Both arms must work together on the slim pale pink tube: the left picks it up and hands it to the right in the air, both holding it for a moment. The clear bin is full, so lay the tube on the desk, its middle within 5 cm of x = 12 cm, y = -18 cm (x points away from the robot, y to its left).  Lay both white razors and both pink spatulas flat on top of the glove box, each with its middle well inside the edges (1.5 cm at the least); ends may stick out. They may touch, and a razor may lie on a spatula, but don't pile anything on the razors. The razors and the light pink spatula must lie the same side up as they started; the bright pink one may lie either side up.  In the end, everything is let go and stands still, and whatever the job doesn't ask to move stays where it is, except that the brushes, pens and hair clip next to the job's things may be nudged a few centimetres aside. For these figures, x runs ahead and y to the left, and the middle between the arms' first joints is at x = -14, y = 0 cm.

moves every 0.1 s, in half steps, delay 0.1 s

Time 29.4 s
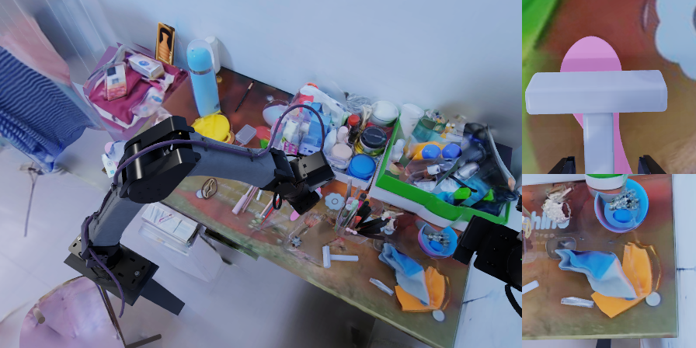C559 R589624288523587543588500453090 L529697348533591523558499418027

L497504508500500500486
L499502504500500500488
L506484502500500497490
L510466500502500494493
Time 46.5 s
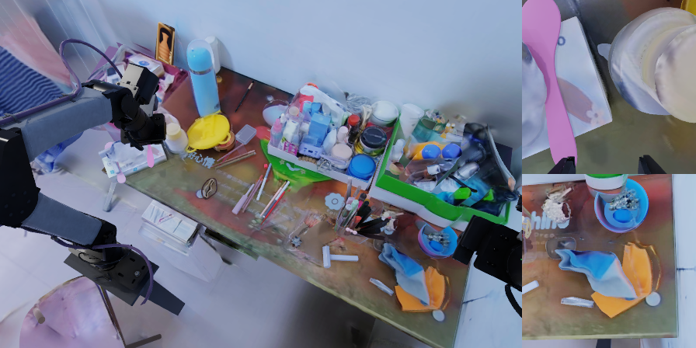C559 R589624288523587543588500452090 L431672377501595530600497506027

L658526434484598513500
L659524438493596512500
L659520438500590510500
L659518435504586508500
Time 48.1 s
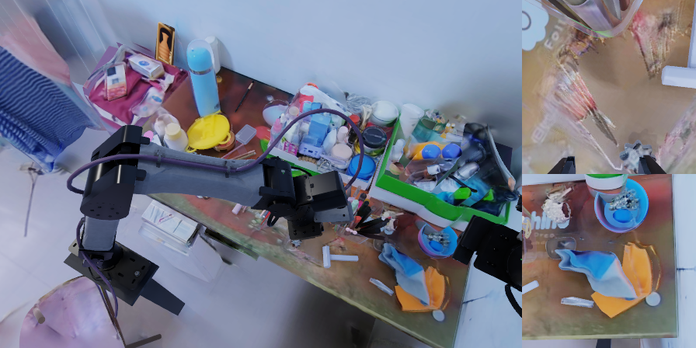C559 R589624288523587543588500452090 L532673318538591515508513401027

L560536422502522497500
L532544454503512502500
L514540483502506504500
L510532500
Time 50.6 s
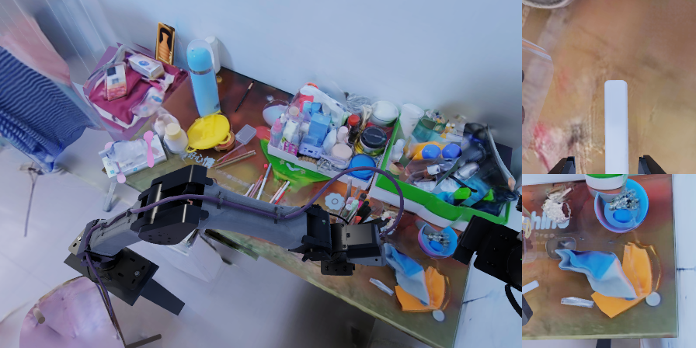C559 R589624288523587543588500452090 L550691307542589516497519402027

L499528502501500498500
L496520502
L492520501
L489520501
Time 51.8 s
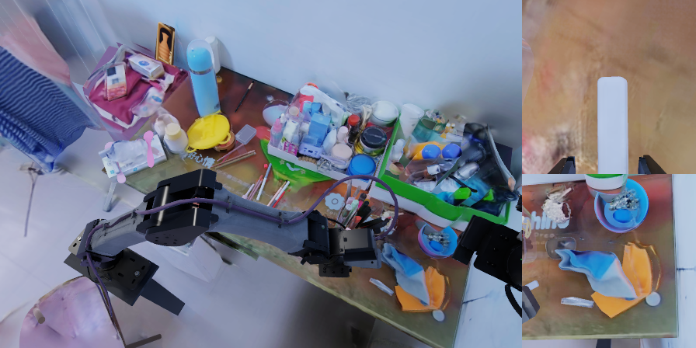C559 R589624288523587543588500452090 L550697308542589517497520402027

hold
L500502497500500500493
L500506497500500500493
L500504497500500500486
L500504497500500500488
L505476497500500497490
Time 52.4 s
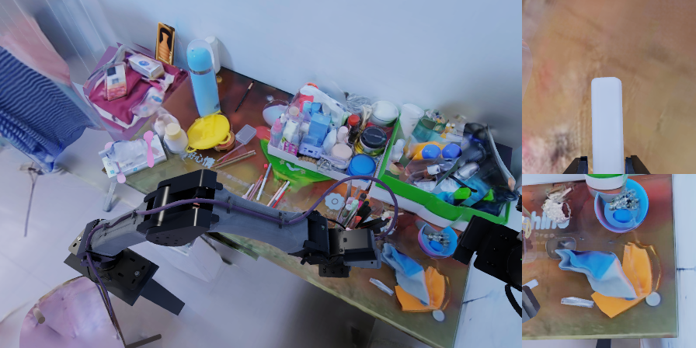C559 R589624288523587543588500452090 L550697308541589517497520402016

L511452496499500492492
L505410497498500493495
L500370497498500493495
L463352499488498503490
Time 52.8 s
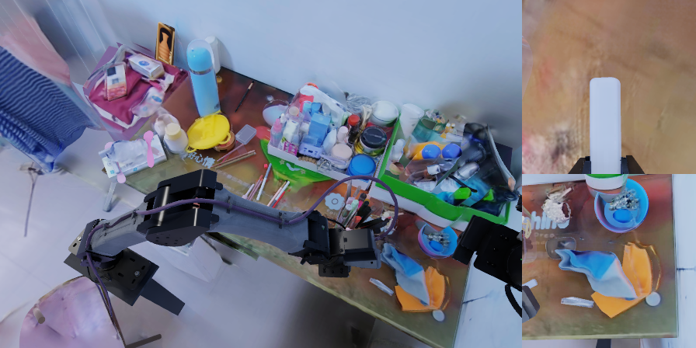C559 R589624288523587543588500452090 L549696308540590517497520402012

L427342498475496508490
L374366523469482519490
L332400547465470528490
L311436580474456530490
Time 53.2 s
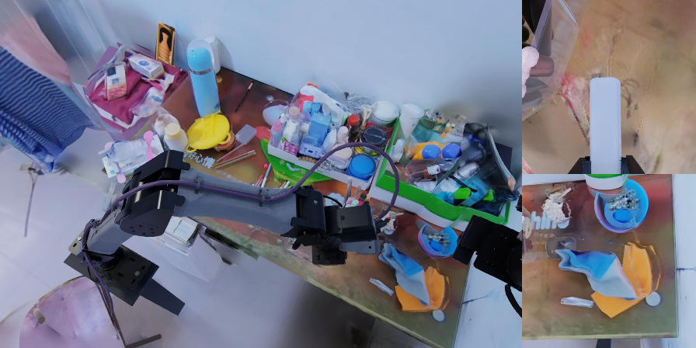C559 R589624288523587543588500452090 L540678311536593512500513401012

L316448596481450523490
L333448597489446514490
L347440593493444505490
L352440589497442500490
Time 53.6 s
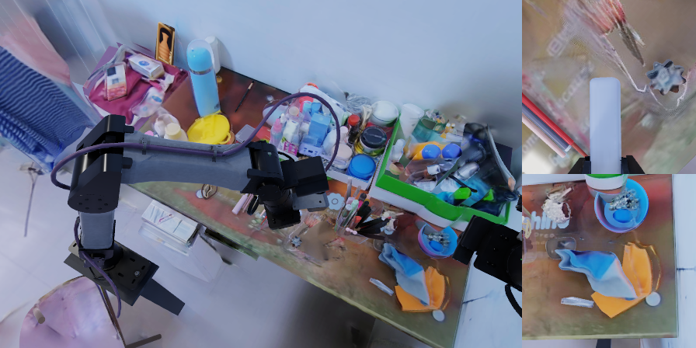C559 R589624288523587543588500452090 L511673328520597512524507403012

L352446589501440498490
L349452590507438498490
L346458590511434496490
L352460589516430492490
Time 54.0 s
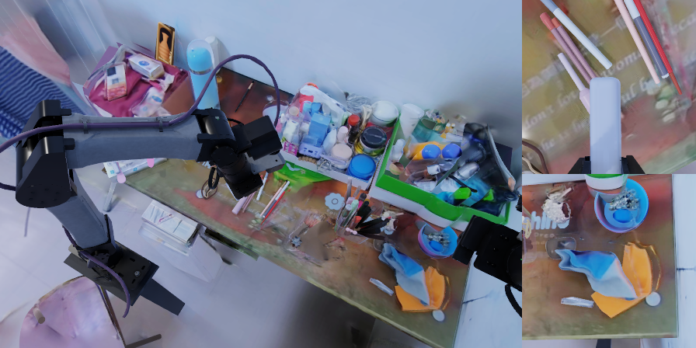C559 R589624288523587543588500452090 L489667344515597519553508415012

L355462592522428489490
L352468586526424490490
L344472583529420490490
L340478585532414489490
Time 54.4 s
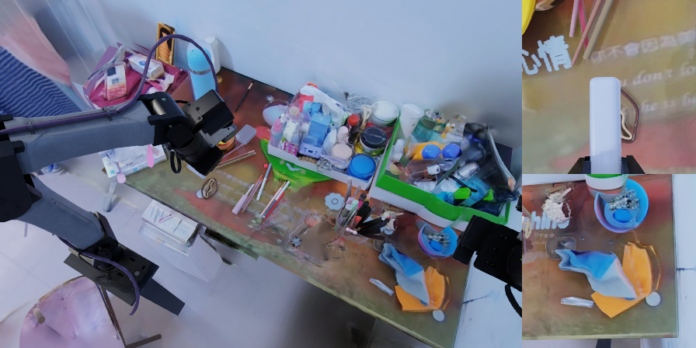C559 R589624288523587543588500452090 L463665359507595532580513442012

L338482588534408489490
L349502602533406491490
L362518618532406492490
L389538624526422493490
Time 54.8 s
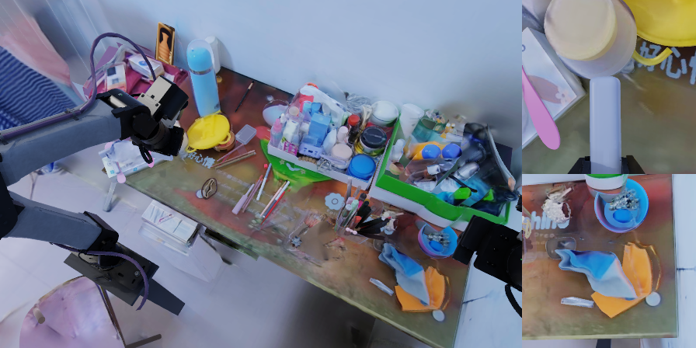C559 R589624288523587543588500452090 L437666373490590543598516488012

L409554624523438493490
L436566577512460497490
L457570535503476500490
L478550503497488500490
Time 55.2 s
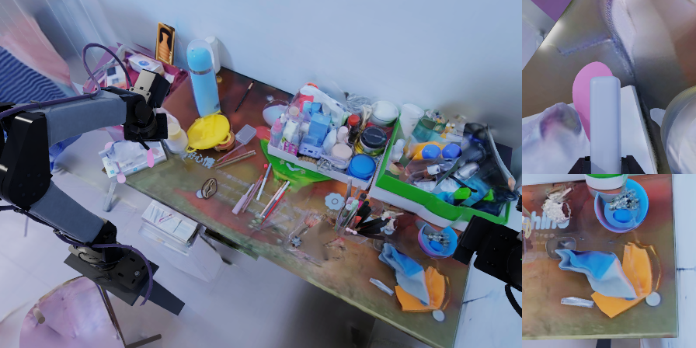C559 R589624288523587543588500452090 L421679387476588541596517520012

L487534490496492502490
L492518491497494500490
L492514488497494500490
L492508491
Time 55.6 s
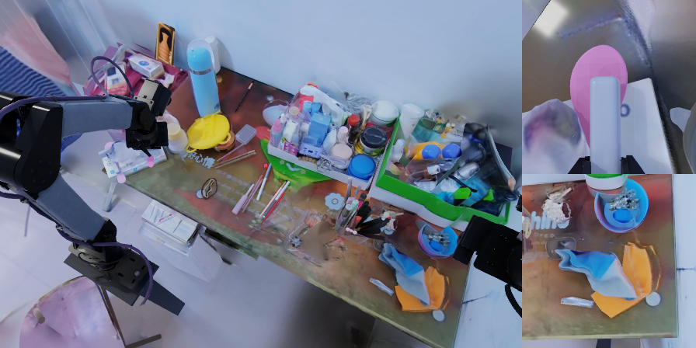C559 R589624288523587543588500452090 L419686386474589536596520521012

L492500494
L495496496
L495496496
L495496496
L495496496
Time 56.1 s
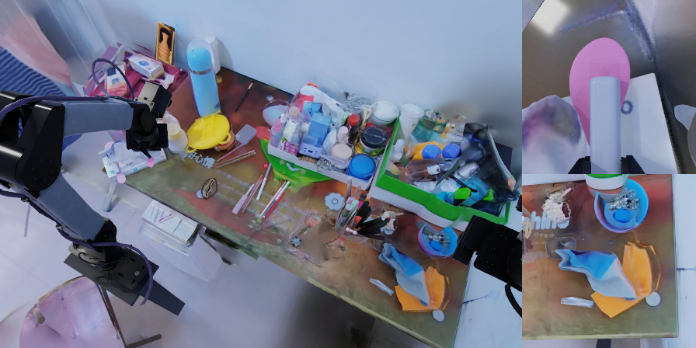C559 R589624288523587543588500452090 L419687385473590536596520521012

L495496496
L495496496
L495496496
L498496496
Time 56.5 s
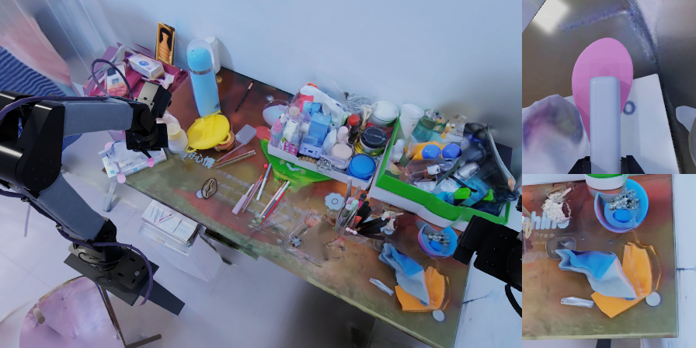C559 R589624288523587543588500452090 L418687385473590536595519523012

L498496496
L498496496
L498496499
L500496500
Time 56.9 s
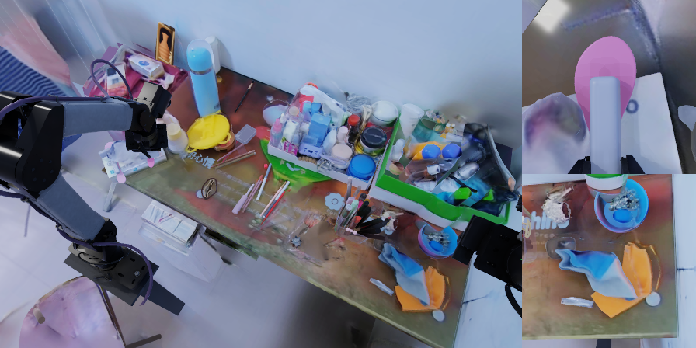C559 R589624288523587543588500452090 L418687385473590535595519523012

L500496503
L500498503
L500496503
L500498503
L500498503
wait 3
L500498503502502501516
L500498503502502501516
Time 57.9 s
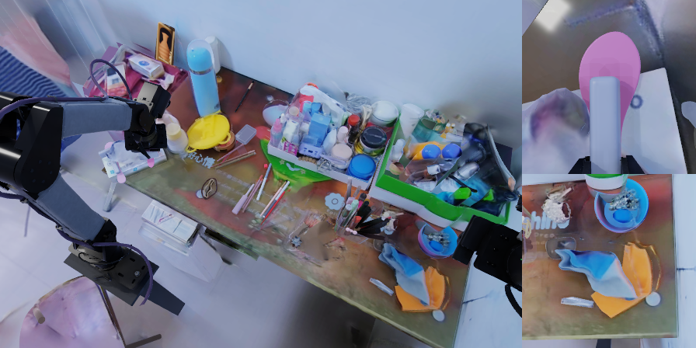C559 R589624288523587543588500452090 L418687385473590535595520523013

L504468511507500498514
L509440520514502496500
L521418499509506495500
L533410478504512495500
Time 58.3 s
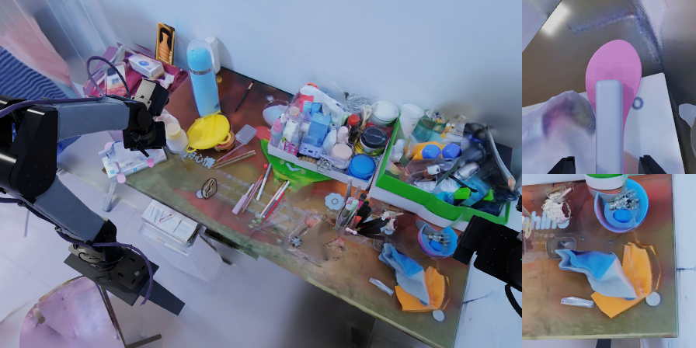C559 R589624288523587543588500452090 L418682385474589538595518524027

L575438432493524489500
L615468395484536482500
L653502382477544474500
L670524380474546469500
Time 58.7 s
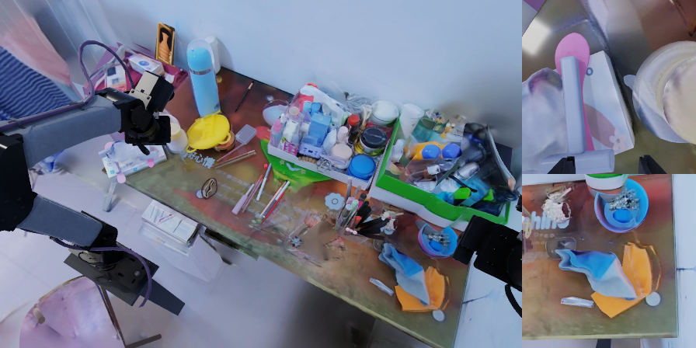C559 R589624288523587543588500452090 L430670378485588545599512510027

L672544381470546474500
L669548384471548479500
L663540382474548482500
L661526385479548481500
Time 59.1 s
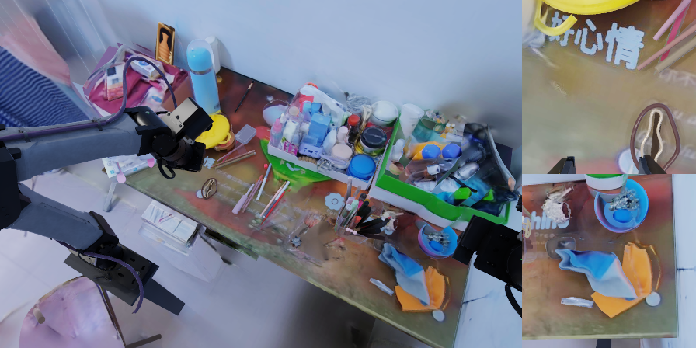C559 R589624288523587543588500452090 L457674360506593536598502480027

L643506391485546483500
L625498398491544485500
L578510421491530495500
L539524444490518503500
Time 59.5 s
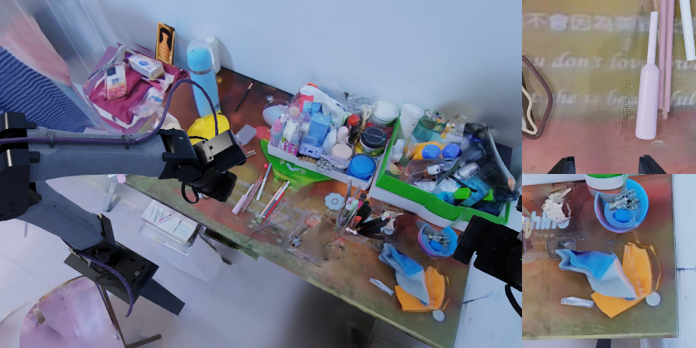C559 R589624288523587543588500452090 L477676343519594527589496454027

L518524471490506503500
L512516484492502501500
L512510489493500499500
L512508489493502499500
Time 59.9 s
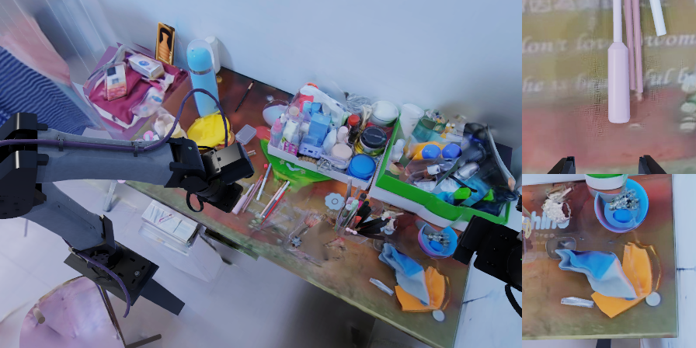C559 R589624288523587543588500452090 L479678339518595525586497450027

L510508487493502499500
L511508486493502499500
L510506490
L509502495
L508498496
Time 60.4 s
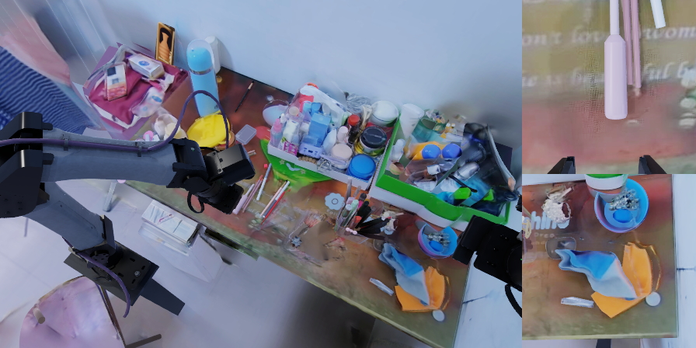C559 R589624288523587543588500452090 L479680338517596522586496450027

L508496499
L506498499
hold
hold
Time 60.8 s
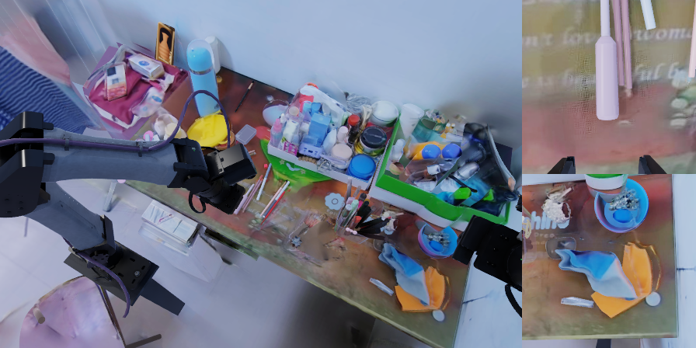C559 R589624288523587543588500452090 L480679338519596522586495450027

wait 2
L520508516511496493500
L541516532520494485500
L534558527519496492500
L516596515513498503500
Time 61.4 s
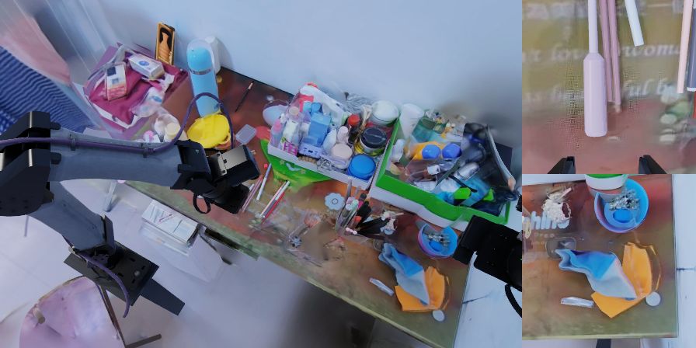C559 R589624288523587543588500452090 L483680339521595524586493450027

L489602504507498511500
L479582501504498511500
L483544505505498504500
L488526506
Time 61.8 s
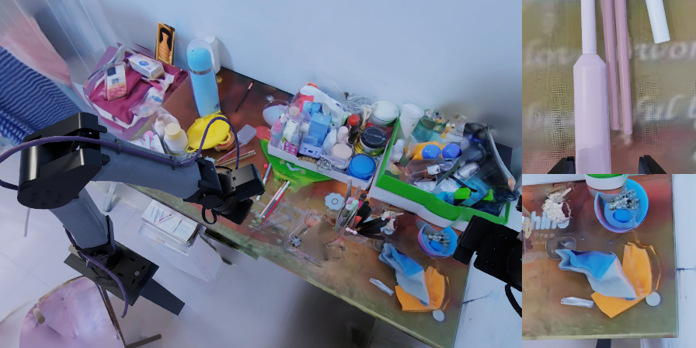C559 R589624288523587543588500452090 L484695339517595526587498450027

L486518504
L483516505503498505500
L483512505503498505500
L483510505502498507500
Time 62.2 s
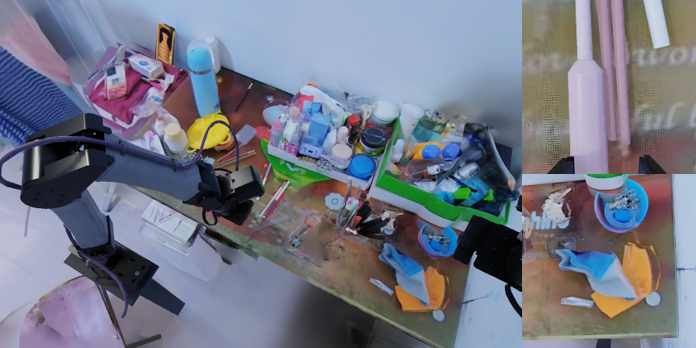C559 R589624288523587543588500452090 L484696340519594527586497450027

L483508505503498505500
L483508505503498505500
L483508505503498505500
L486506502
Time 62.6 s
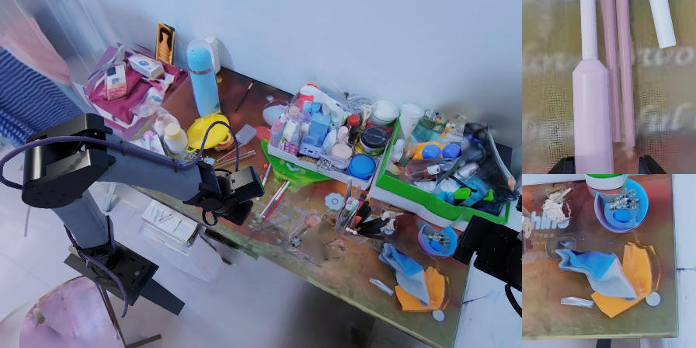C559 R589624288523587543588500452090 L484697340518594528587498450027

L492504501
L494502501
L496502499
L496502499
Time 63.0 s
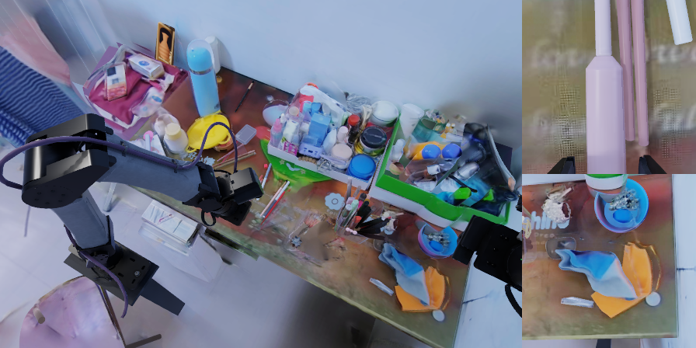C559 R589624288523587543588500452090 L483697340517594529587500451027

hold
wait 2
R494502526508502506494 L500504500500502500494
R492502552516506512494 L500506500499502502494
R462522593518504525488 L501506498500502500488
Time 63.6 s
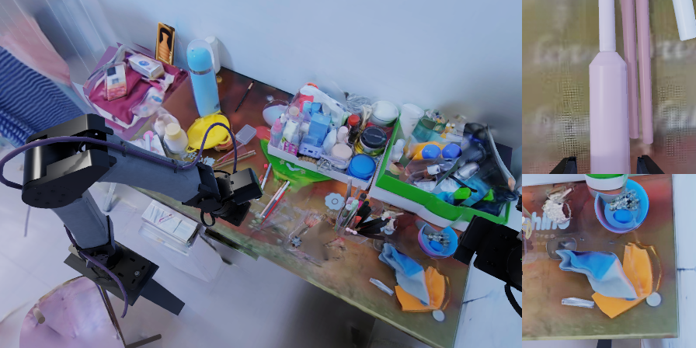C559 R588624289523587544588501452086 L482698340516594529587500451024

R438542622518500538488 L503504500500502500488
R403558635519496551488 L506500499500502497490
R383562637518498558488 L507496501500502497493
R363562621514498560488 L517466504502502491495
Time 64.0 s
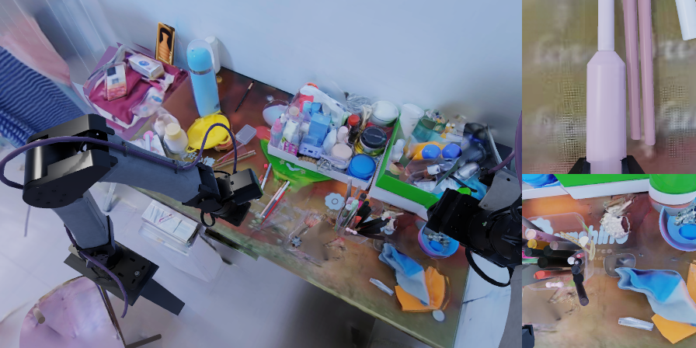C559 R577631306506587549588519456069 L482698340516594529587500451012

R352560609509498559488 L526436506503502487495
R346564597504496557488 L527410498500500484504
R346566594498496554488 L526392493495500483500
R351568594497498546488 L584392462474494446500
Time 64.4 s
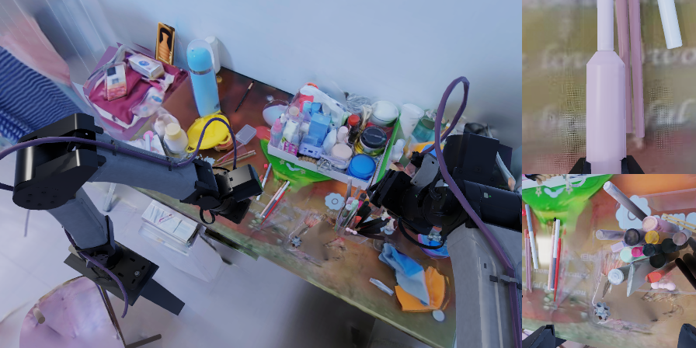C559 R553642321480585549582542461050 L484692341519594530587498451012

R357568593497500539492 L637402430450490412500
R358566594501502531500 L629420411443494414500
R360562598504502527500 L605426407446500424500
R371584576499496520500 L566432430463504447500
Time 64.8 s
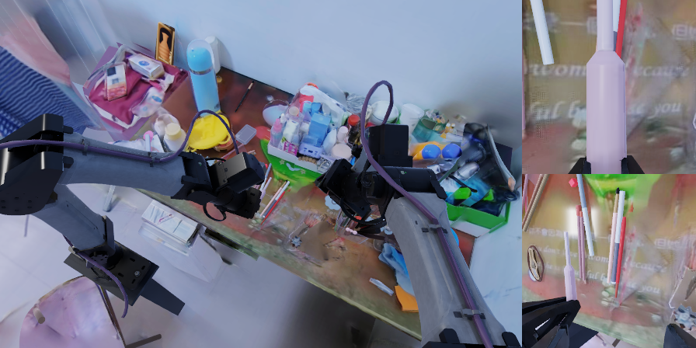C559 R529654333464582544575554462041 L496681333545588516584464459012

R382606552493492515500 L546434455477504461500
R417602521487492510500 L537446476488504473500
R444590499483494505500 L528458484493504479500
R473550496490498503500 L523466487495506483500
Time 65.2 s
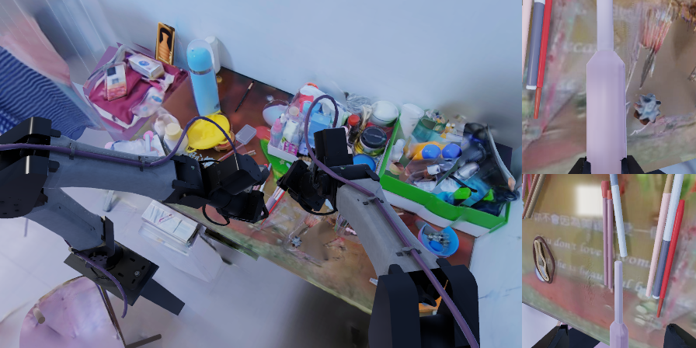C559 R512670339457582537574556463041 L501677328557582507578449465012

R487522500 L520468491497506485500
R492512501 L520468491498506486500
R493512499 L519468492498506486500
R494512498 L518470494500504487500
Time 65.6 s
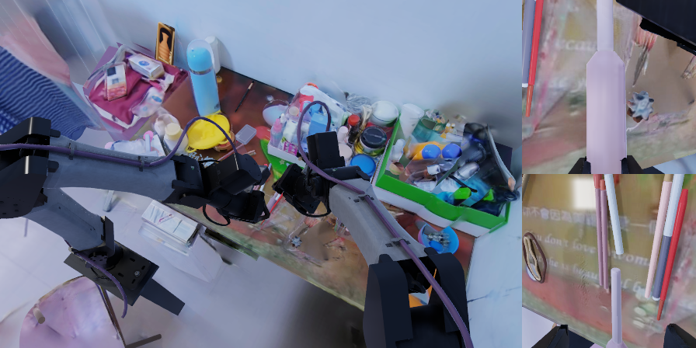C559 R510673339456583535574555462041 L501676327558581506577447465012

R495512496 L514478496500504490500
R495512496 L510486497499502494500
R495512496 L506494499
R495508496
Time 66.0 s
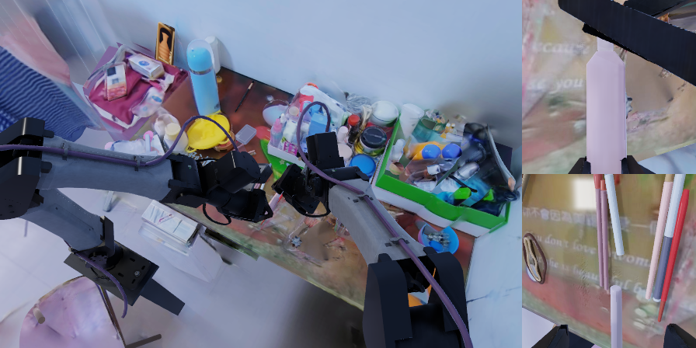C559 R510674339456583535574555462041 L503673326562578504574443464012

R497504498
L503498502
hold
hold
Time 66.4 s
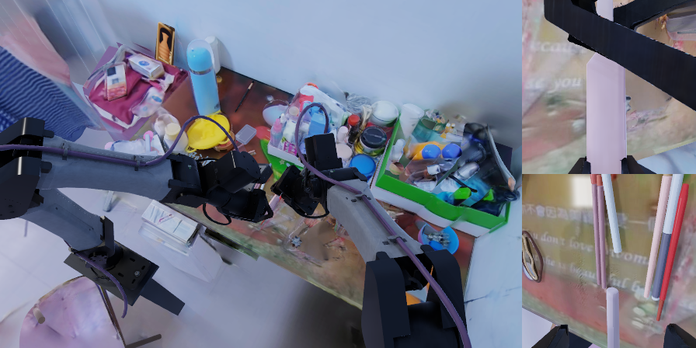C559 R509675339456583534574555462041 L503673326562578504574443464012

hold
hold
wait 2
R499498502500500500494
R498498503500500500494
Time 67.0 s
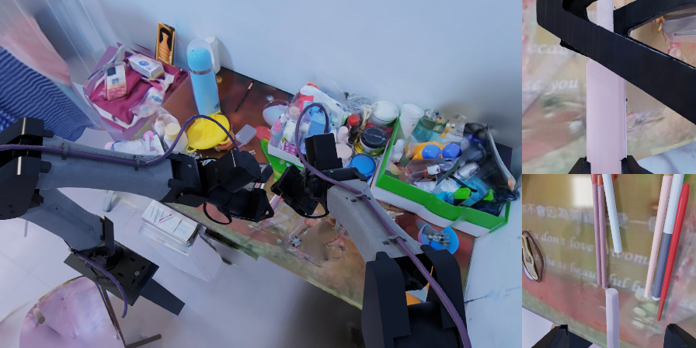C559 R509675339456583534574555462041 L504673326563578504574443464012

R498498503500500500488
R498498503500500500488
R498498503500500500488
R498498503500500500488
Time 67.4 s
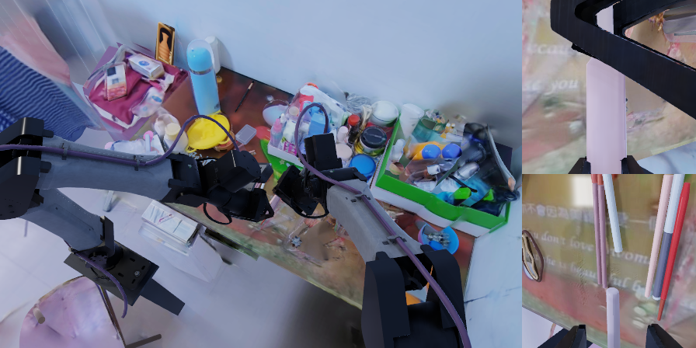C559 R509675339456583534574555461023 L504673326563578504574443464012

R500498503500500500488
R500496503502500501491
R502496504500500500493
R500496503500500500493
